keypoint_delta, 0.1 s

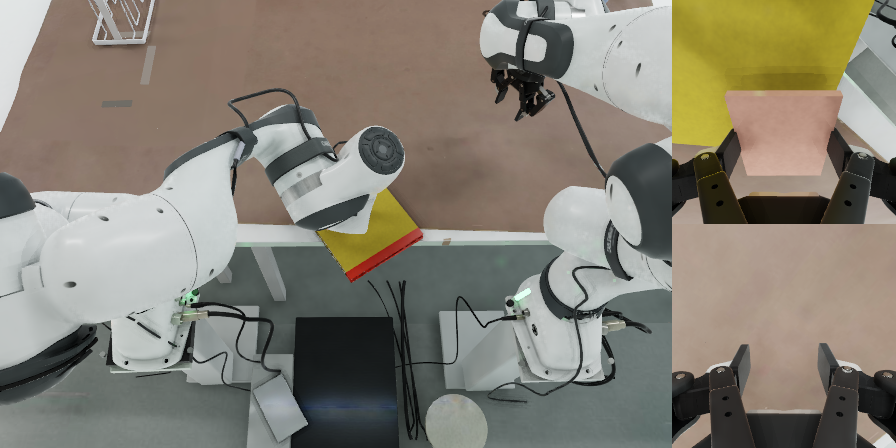R 348 826 665, 0 100 0, 58 0 -82, 55. L -34 871 468, -26 93 27, -74 -1 -67, 75. Camera 926, -2 90 43, 100 2 0

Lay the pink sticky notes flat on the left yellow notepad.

R500500500497500504503500496 L540494494536503535482500474
